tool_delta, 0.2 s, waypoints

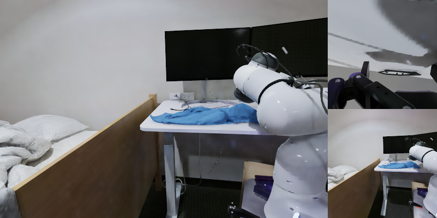R 946 282 935, 76 57 -31, 28 15 95, 88. Camera 300, -1 24 97, 100 5 0

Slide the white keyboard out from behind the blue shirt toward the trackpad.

R499501465500500500500
